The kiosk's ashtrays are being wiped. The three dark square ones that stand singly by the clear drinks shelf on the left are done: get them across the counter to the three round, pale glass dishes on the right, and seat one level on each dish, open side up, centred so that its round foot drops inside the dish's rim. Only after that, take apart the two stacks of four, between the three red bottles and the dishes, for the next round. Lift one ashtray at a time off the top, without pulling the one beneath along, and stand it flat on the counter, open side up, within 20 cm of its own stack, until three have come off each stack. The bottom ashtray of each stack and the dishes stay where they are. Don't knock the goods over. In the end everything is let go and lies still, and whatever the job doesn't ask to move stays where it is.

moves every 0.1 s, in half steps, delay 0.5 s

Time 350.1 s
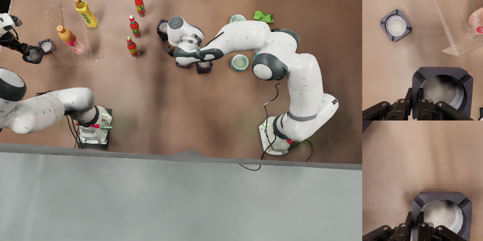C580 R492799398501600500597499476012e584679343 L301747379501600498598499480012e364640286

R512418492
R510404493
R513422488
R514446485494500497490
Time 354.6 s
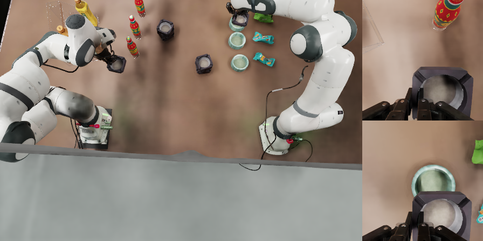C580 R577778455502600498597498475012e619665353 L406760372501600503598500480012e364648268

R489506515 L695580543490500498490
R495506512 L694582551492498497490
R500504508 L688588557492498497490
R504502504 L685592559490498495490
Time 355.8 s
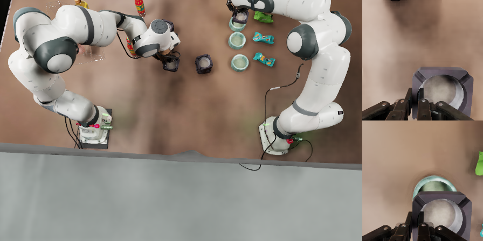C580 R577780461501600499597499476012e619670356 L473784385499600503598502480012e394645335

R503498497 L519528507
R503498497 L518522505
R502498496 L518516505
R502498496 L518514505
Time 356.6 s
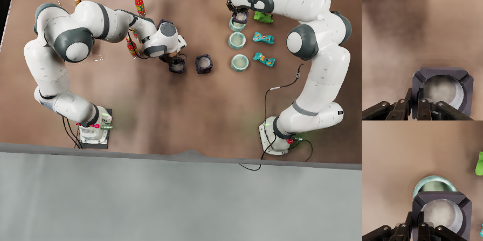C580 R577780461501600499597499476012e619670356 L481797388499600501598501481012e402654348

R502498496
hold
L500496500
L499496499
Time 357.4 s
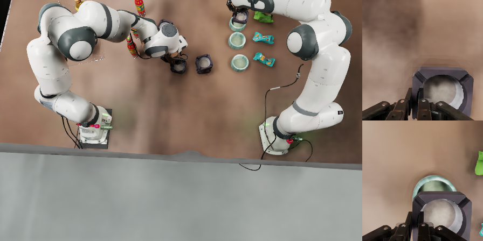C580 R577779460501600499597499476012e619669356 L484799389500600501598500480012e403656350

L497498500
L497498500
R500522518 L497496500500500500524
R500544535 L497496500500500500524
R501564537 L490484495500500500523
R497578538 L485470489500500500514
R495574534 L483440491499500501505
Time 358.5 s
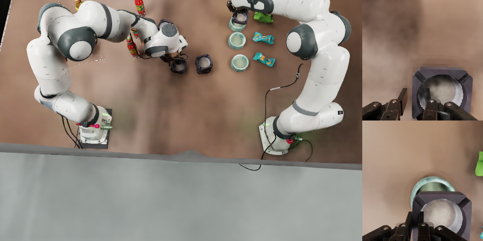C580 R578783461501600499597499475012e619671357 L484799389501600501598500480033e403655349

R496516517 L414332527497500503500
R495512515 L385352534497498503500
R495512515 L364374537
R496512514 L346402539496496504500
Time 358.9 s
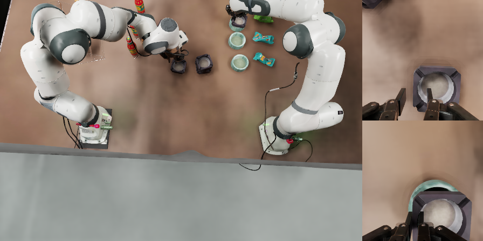C580 R578791462500600499597499475012e619675360 L484787390501600502598499482035e399651344

R496512514 L336420542494494503500
R498510513500498500524 L331440542494492503500
R498506510500500500524 L329452543494492500500
R501488499500500500524 L328464539494492500500
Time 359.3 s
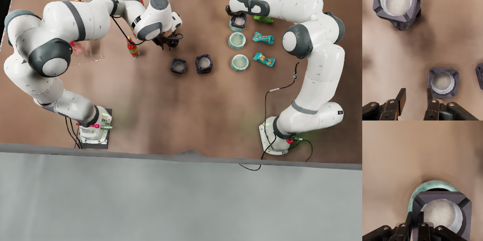C580 R578792462500600499597499475012e618676361 L475762398502600503599499484035e390642330

R505472485500500500515 L330472538493490498500
R496444474500498500506 L330476535493490498500
R486420467 L331478531493490498500
R451408439 L331482528493490498500
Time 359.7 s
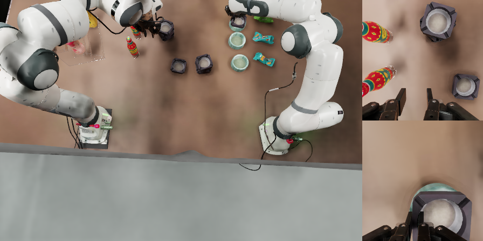C580 R578794464501600499597499476016e618678361 L452749408500600503599500489035e383638318

R420408408 L333484527493488498500
R389424377493502498500 L333488524493488498500
R374442357493502498500 L332490522493488498500
R372460346493502498500 L329492519493490498500
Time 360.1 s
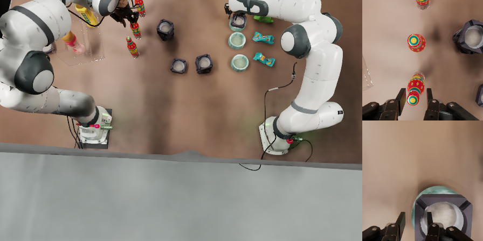C580 R577793465500600500597500476036e618678362 L430744417499600504600501496035e379637313

R377472342492504497500 L328494518494490500500
R384480344494504497500 L327494514494490500500
R388484348494504497500 L328494512494490500500
R389490353494504497500 L328498509493490498500
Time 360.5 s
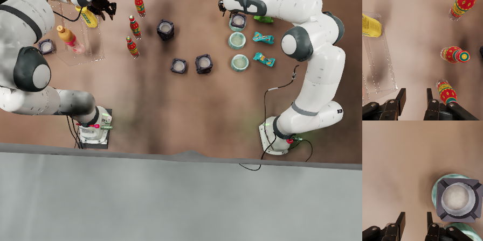C580 R563780459500600503598501478036e614671356 L400740425500600503600500506035e376637311

R390494357 L327504508492490500500
R388498361 L327514505492490500500
R387500362499502496500 L326522501490490498500
R385504364 L329536495492490497500
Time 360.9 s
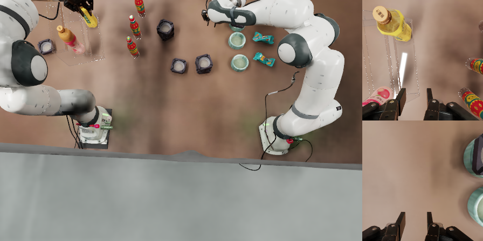C580 R539777440499600501598501479036e606667349 L374738429500600504599500514035e373637311

R384510368 L328546491492492497500
R383516376 L332560484493492498500
R383518385 L337572483496494498500
R397516404 L344590479496494498500
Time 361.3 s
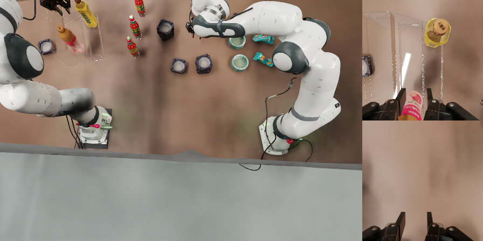C580 R518777421499600500598501480036e599666344 L347737430499600504597500523035e370637313

R412514420497504497500 L348602475496496498500
R450508453496504496500 L361616472497496497500
R480502478496504496500 L368626470
R503498494496506496500 L384636470499498496500
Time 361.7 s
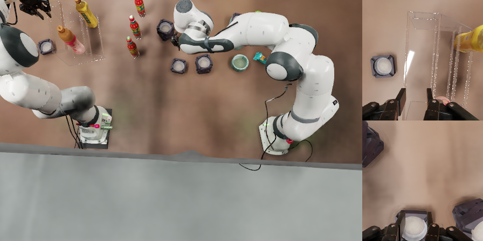C580 R498779401499600501598501481036e591667338 L321742426499600502595500530035e365638319

R513496499496506496500 L394640469
R514496498496506496500 L416630476499500496500
R513496494496504496500 L432618481
R509496492 L458580492
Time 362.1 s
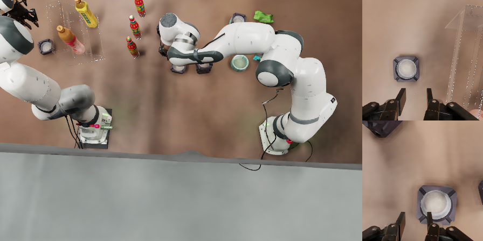C580 R483781389499600501598501481036e584671335 L298755420498600501594501535035e359640327

R506498492 L477548502
R505498493 L490524507
R502498496 L495512510
L498510507
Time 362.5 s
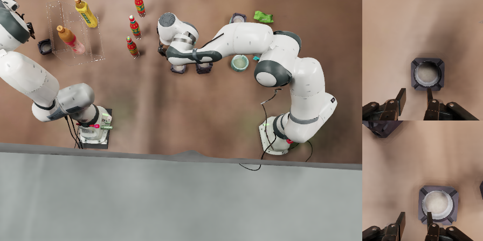C580 R483781390500600501598500480036e583672336 L283773414498600501593502537035e352645337

L499512501
L499512499
L500510500
L501504501
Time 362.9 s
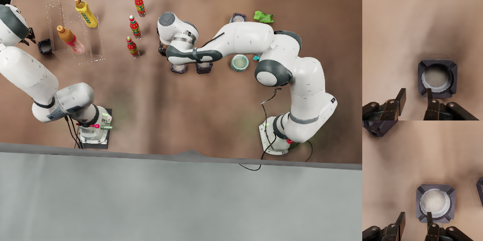C580 R484781389501600499598499479036e583672336 L279779413498600500593502537035e349648342

L504500502
L504498502
L504496499
L503498497
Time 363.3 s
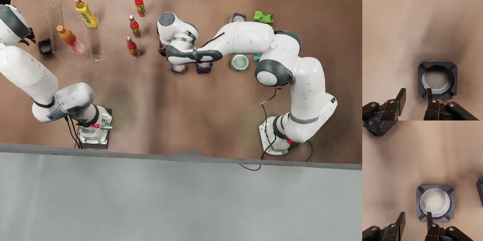C580 R484781389501600499598499479036e583672336 L279780414499600501593500536035e349648342

L502498496
L502498496
L503498497
L503498497
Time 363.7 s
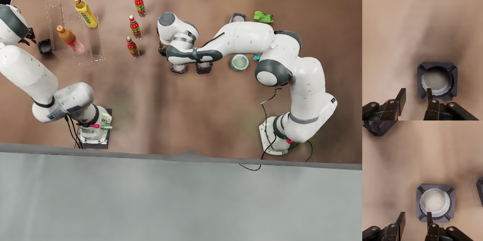C580 R484781389501600499598499479036e583672336 L279781414500600501594500535035e348649343

L503498497
R503524500 L504522499
R504550502500502500500 L504546499
R503574503 L504572499
R498592507 L501590499
R491588511 L497588503
R489578512504504504500 L494578503
R487560512504504504500 L493560504
R485544511504504504500 L491544505
R485528511504502504500 L490528507
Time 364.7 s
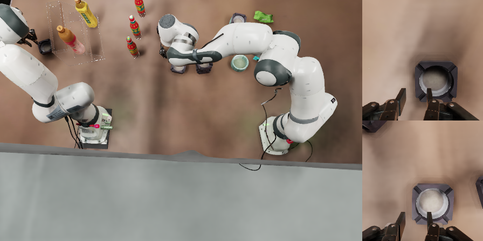C580 R486786388503600498598497479036e583674337 L280786414501600500593499536035e347650345

R484518509504502504500 L490516507
R485512511504500504500 L488508508
R485510511504500504500 L488506508
R485510511504500504500 L488506508
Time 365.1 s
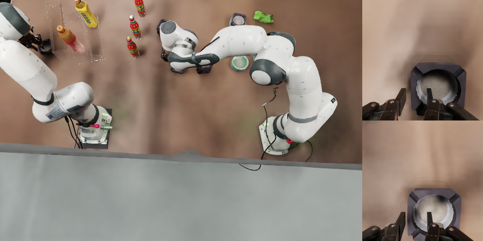C580 R487796388503600498597497478036e581678339 L281796413502600499593499536035e344654350

R485510511 L490506507
R488510508503500503465 L491508505503500503465
R490510504501500501465 L494508503501500501465
R491506502501500501467 L499506501501500501469
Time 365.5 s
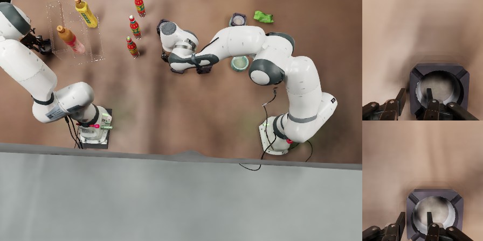C580 R486798388503600498597497478036e581679339 L281798413502600499593499536035e343655351

R494502503501500501477 L499502501500500500478
R499498501500502500486 L501500499500500500488
R504498499500502500489 L504500496500500500488
R510488493500502500489 L509490489500500500488
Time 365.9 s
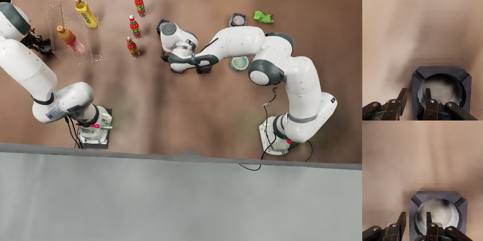C580 R485799389501600499597499478029e580679339 L280799414500600500593500536027e343656351

R516478491500500500489 L514478485
R518458490 L515458484
R519438488 L515440484
R518416490 L514416485
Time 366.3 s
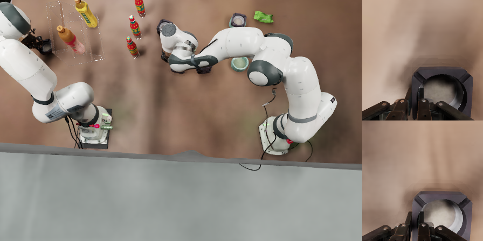C580 R485799390501600500597499478012e580680339 L279799414500600501593500536012e343656351

R518404487 L512402484
R524422481496500496490 L514418479
R525448477493500495490 L514442474494498500490
R525470474493500495490 L516466472493498498490
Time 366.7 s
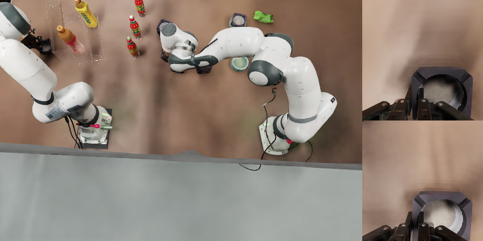C580 R484798390500600500597500477012e580679339 L279798414500600501593500536012e343655351

R525486474493500495490 L516484472493496498490
R525490474492500497490 L516488472493496498490
R524488476492500497490 L514488474493496498490
R521486478493500495490 L511486479494498500490
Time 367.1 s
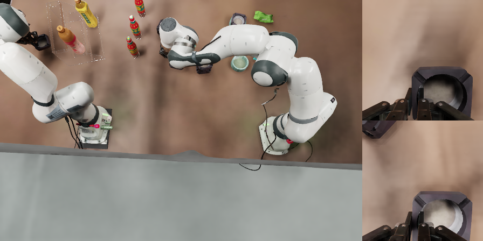C580 R483788392499600503597502478012e582675337 L279788416500600504594499535012e346652346

R516486485 L511486488
R510488493 L507488493
R506494497 L504494499
hold
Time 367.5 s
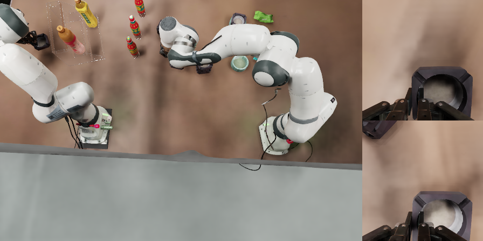C580 R484787391500600502597501477012e582674337 L279787415500600503593499536012e346650345

R499504501 L499504501
R496506501 L496504501
R494504503 L497504503
R494504503 L497504503
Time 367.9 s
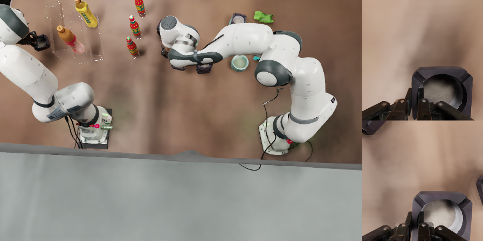C580 R486785388501600500597499477012e583672336 L281785413500600501593499536012e348649343

R494504503 L497504503
R494504503 L497504503
R494504503 L497504503
R494504503 L497504503
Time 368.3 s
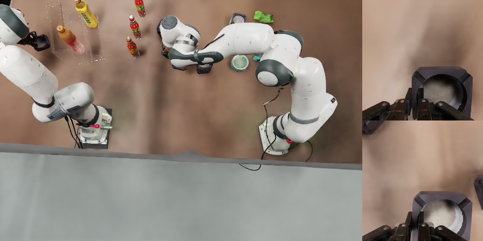C580 R487785388502600500597498477012e584671336 L281785412500600501593499536012e348648343

R508484509 L497478503
R522466515 L498452504
R557440530 L507404507
R590416543 L517360509
R630416552 L536326516
R659424554 L556312520
R674450553 L581320527
R680474550 L599334532
R677496550 L623360540500502500490
R671508553 L636380547
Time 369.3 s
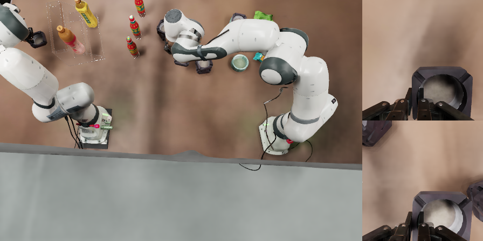C580 R492779394500600500597500478012e588668336 L281774414500600500593500536012e351646338

R668516556 L652406552
R666516555 L657422552500502500490
R663516558 L664442551
R660514558504500504490 L667454548500504500490
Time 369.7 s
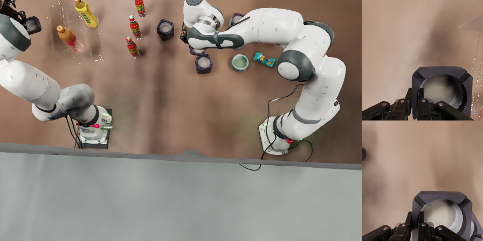C580 R515772405502600498597498477012e600659336 L292748418500600501593500536012e359640327

R653512559504500504490 L669466544
R646510557506500503490 L672474542500504500490
R625508549506500503490 L674484537
R604504541506498503490 L675490533500504500490
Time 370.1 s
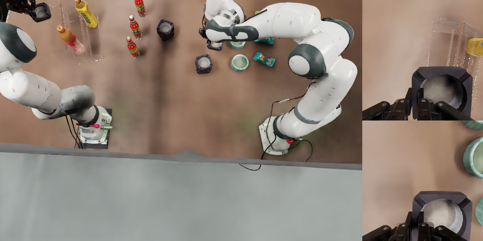C580 R541776415502600498597497477012e609654336 L315735426500600501594500535012e364638320

R561498523506498503490 L677496526
R528494510507498502490 L679500522500504497490
R506490500 L679506516
R497490497 L679512514500504497490
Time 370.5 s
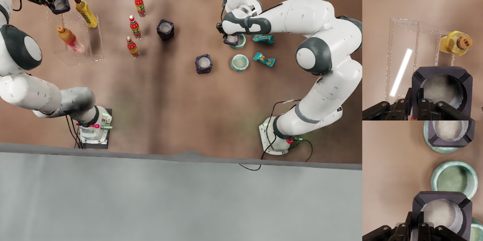C580 R564779425502600497597498477012e616653338 L341731433500600501595500533012e368637318

R497488497 L682520508
R499488499 L684526507499504496490
R501490499 L684534501502504496490
R504492499 L683538500503504494490
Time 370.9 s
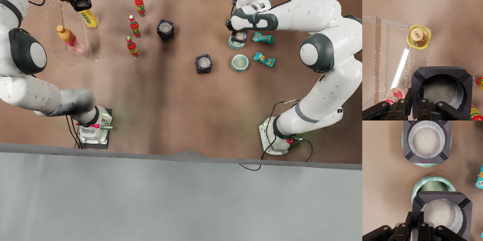C580 R575781430501600497597498477012e619653339 L367730437498600501595501530012e372637319

R504496499 L680544491503504494490
R504500502 L678548482503502494490
L673556471503502494490
R500504503 L668560462503502494490
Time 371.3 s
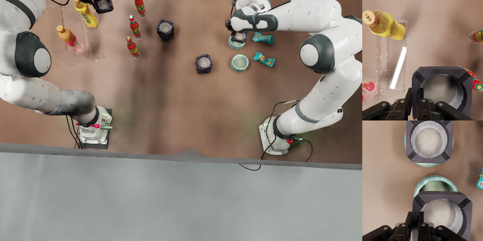C580 R574780430500600499597499478012e619652338 L394733435498600499596502528012e375638320

R500504503 L660570450503504497490
L653576443
L645584434
L641588427504502496490
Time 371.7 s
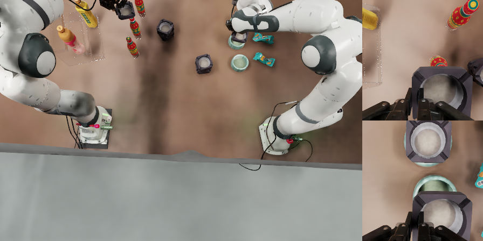C580 R575779429500600500597500478012e620651337 L420739431498600499597502526012e379638324

L633594421503502494490
L628598415503504494490
L619602409503502494490
L614606405503502494490
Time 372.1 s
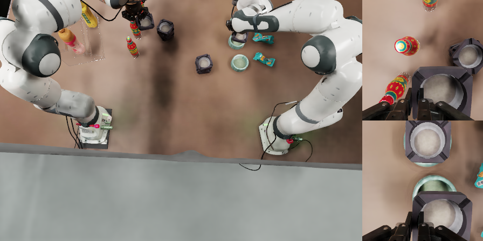C580 R575779429500600500597500478012e620651336 L440748423498600499597502524012e383640327

L606612405
L600616405
L584610419500500494490
L570604434500500494490
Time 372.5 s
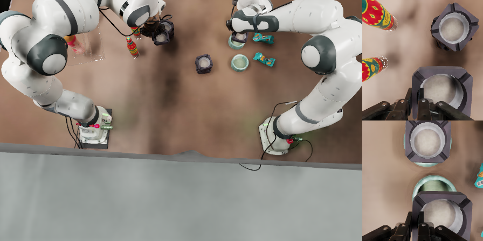C580 R575779429500600500597500478012e620651336 L462763408498600500598502522012e388642332

L553588460500500494490
L538576479502500493490
R500498503 L529558496502498493490
L522546504502498493490
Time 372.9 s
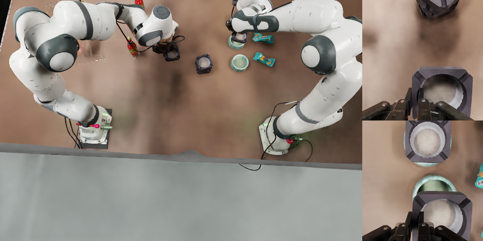C580 R575780429500600500597500478012e620651337 L476779392497600501598503521012e395646337

L522532507502498493490
L522524507502498493490
L524514508502500493490
L524506508502500493490
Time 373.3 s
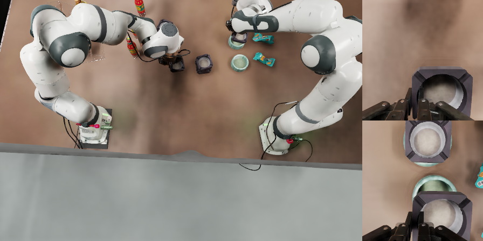C580 R575780429501600500597500478012e619651337 L481793384497600500598503520012e401651343

L524502508502500493490
L522502507502500493490
L522502507
L522502507
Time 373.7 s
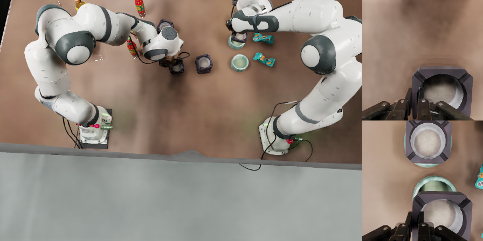C580 R575780429501600500597500478012e619651337 L481798384497600500598503521012e403654346

L518502505
L514502504
L507500502
hold
hold
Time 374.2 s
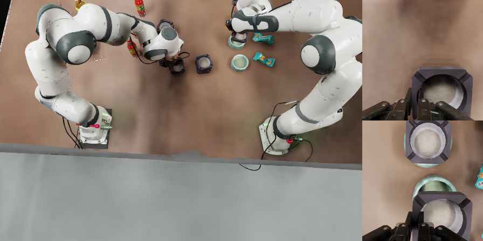C580 R575780429501600500597500478012e619651337 L482799384499600500598501521012e404654346

hold
hold
R501522516 L499498499501500501524
R500544530 L499498499501500501524
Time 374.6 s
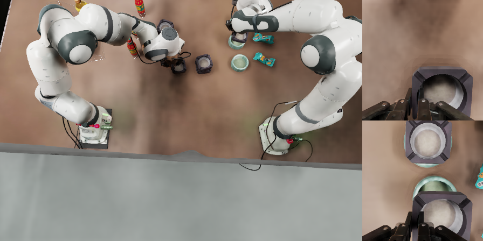C580 R575780429501600500597500478012e619651337 L484799384500600501598499520012e404655347

R501562531 L492486494499500501523
R500572530 L485474489499500501514
R497566521 L480448499499500501505
R496554517 L478422506
R497538508 L465398539497510503500
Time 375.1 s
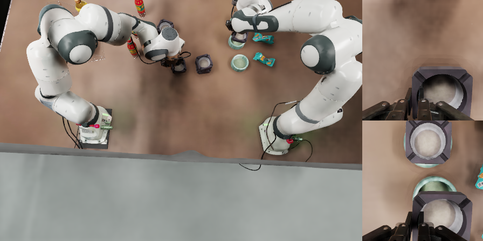C580 R575780430501600500597499478012e619652338 L484799385500600501598499520017e404655347

R498526504 L452384570498520504500
R499514501 L441386605497530503500
R499506501 L434394621496538504500
L431410627493546504500
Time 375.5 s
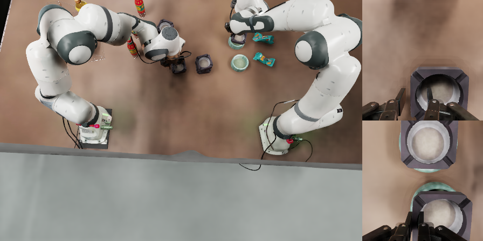C580 R575789432501600499597498478012e618656343 L485798385501600502598499521036e404654346

L433424625493552504500
L435434625491556502500
L440440624490556501500
R501502499500500500524 L444448620489552499500
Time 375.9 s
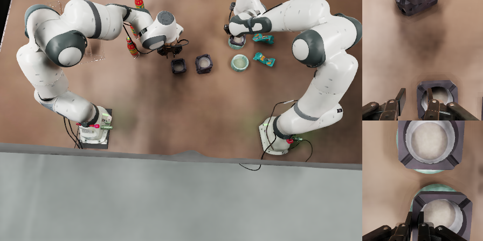C580 R575794433501600499597498478012e617659346 L480782398501600504599498513036e398649342

R502502496500500500524 L451456619489546499500
R506488489500500500524 L462468601489538499500
R508474482500500500515 L470478586487530498500
R500444479500500500506 L485490552489520499500
